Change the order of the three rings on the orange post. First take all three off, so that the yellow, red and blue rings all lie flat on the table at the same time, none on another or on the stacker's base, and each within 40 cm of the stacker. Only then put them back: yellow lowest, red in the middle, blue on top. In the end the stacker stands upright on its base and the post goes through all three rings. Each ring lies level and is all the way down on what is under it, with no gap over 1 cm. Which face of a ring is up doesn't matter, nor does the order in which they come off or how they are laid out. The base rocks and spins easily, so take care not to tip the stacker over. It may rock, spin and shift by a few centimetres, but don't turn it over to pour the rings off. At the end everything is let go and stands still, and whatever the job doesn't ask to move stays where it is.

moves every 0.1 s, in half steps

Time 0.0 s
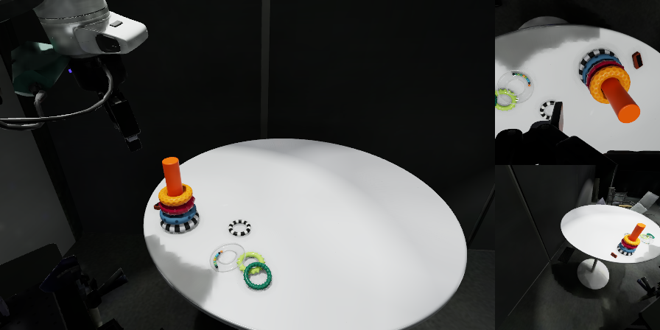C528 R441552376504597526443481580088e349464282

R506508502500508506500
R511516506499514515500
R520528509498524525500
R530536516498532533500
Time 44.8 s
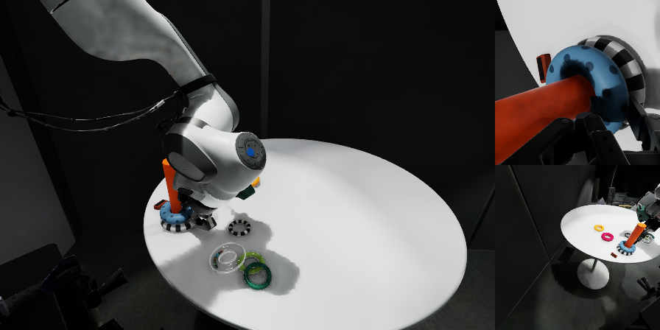C528 R455616399451575545555567449029e418472343

R501502498500500500472
R501502498500500500472
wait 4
R496482492
R494464487
R492434487
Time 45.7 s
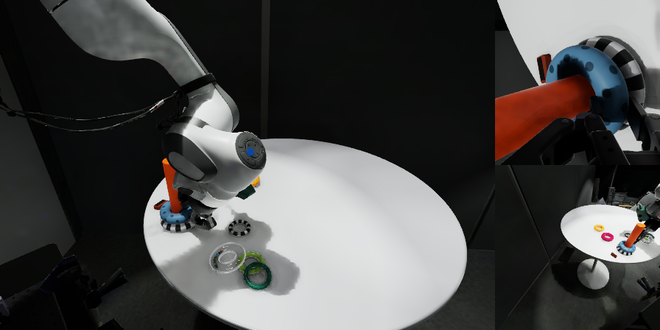C528 R455615399451575545555567449029e417471343

R490406484
R487372481
R482346477
R478332476
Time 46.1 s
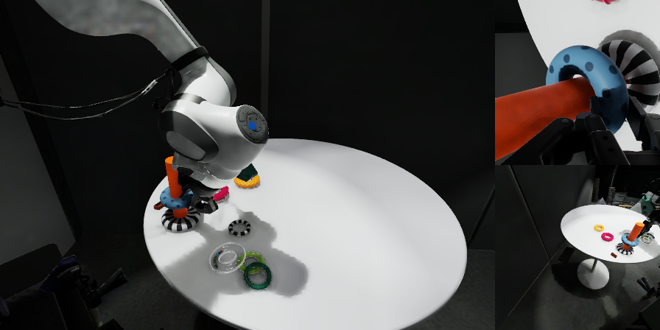C528 R457601400452575546556566450029e412466337

R474330475
R473340474
R471352472494500504490
R471384472494500504490
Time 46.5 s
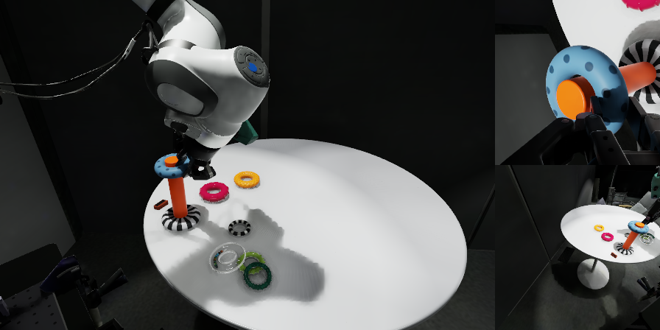C528 R457579400452574547556567451029e402459326

R474410470494500504490
R476446471494500504490
R478472472492500504490
R478488472492498506490
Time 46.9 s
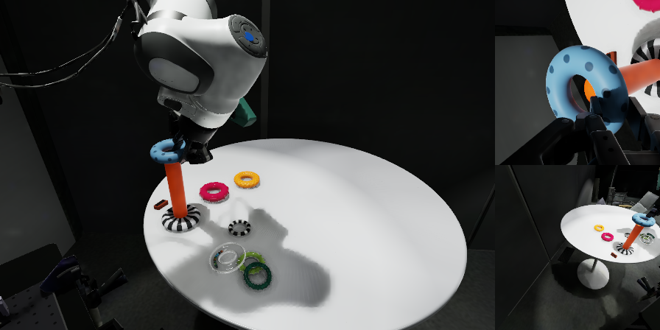C528 R456571400453574548556567451029e397457322

R480492472492498506490
R481492475492498504490
R483490475492500504490
R485490476492500504490
R485490476492500504490
R485490476492498504490
R485490476492498504490
R485490476492498504490
R485490476494498504490
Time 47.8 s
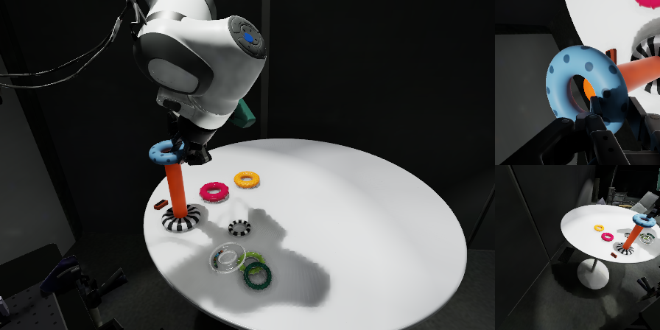C528 R456571400453574547556567451029e397457322

R484490478494500504490
R487488481
R488488484
R488488484
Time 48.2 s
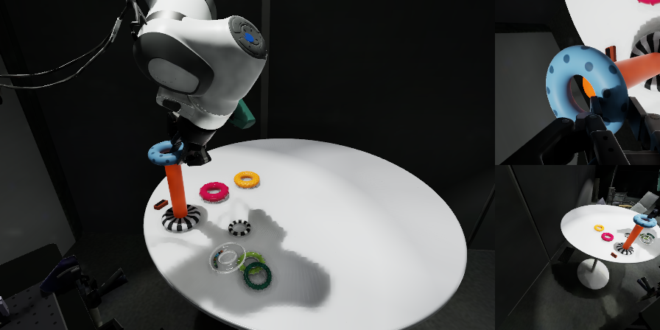C528 R455571399452574546555567450029e397457321

R487488483
R487490483
R486490485
R488490486
R488490486
R488490486
R488490486
R488490486
R490490486
R492492491
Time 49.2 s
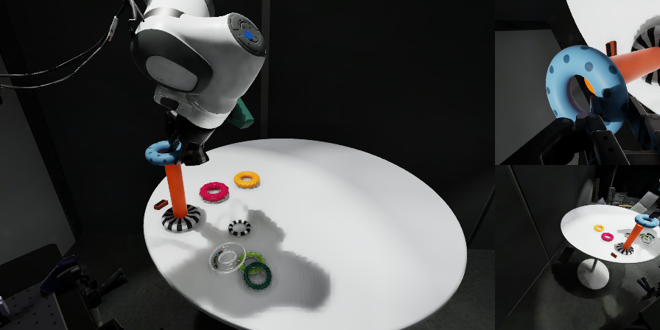C528 R454570397451574545554567449029e396456320

R496494494
hold
hold
hold
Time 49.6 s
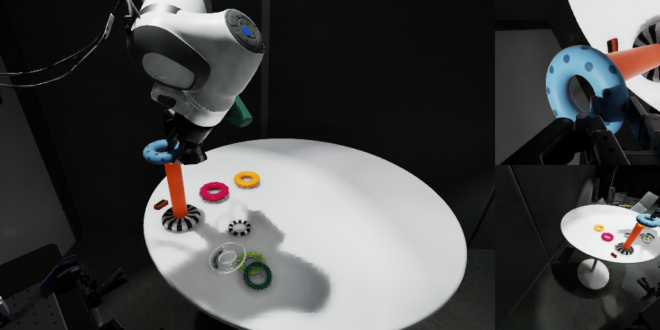C528 R453569397451574545554567449029e396456319

R501504503
R501504503
R502504501
R504504501
R504504501
R504504501
R504504501
R534504507498504499490
R564502510498508499490
R563502512500508500490
R581504516500510500490
R592504521500512500490
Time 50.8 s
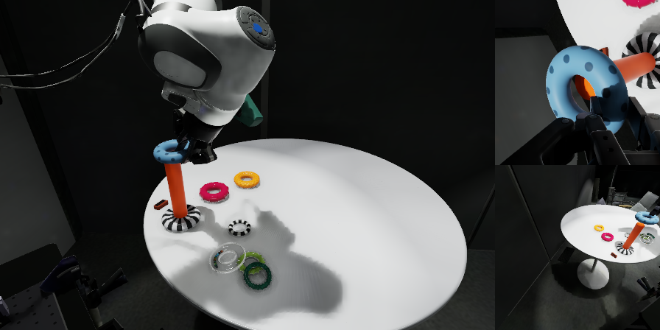C528 R461569397454576546553565446029e398457321

R605502526501514503490
R591502525503512503490
R594502528505514504490
R598502530505514504490
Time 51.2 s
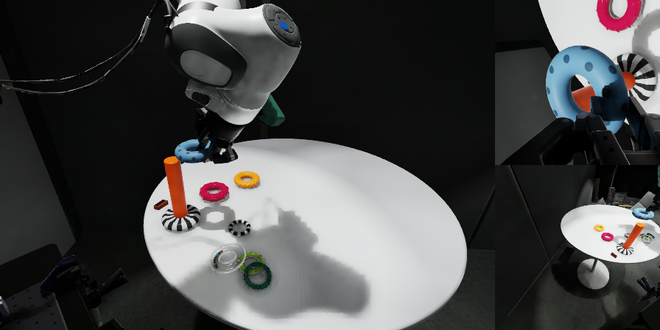C528 R473570398458577548550564442029e404459326

R607500533505516504490
R589498529505512504490
R593500530504512506490
R597500531504514506490
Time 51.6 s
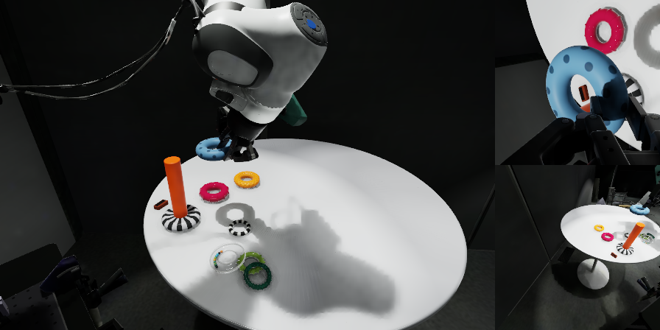C528 R484569400461577551547564439029e410463330

R609500533505516504490
R591500530505514504490
R594504528505514504490
R598504530507514504490
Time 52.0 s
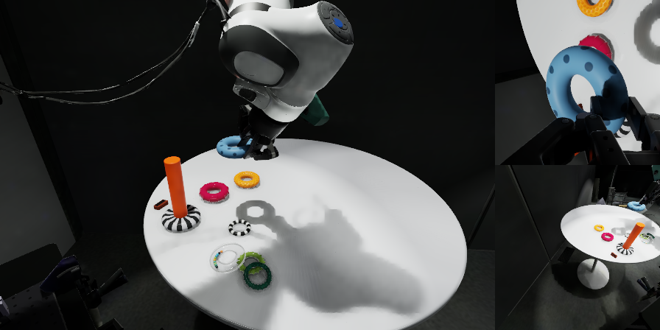C528 R496569402464577553542564436029e416467334

R608504531507516504490
R592504528507514504490
R592520528507514504490
R593534530505516504490
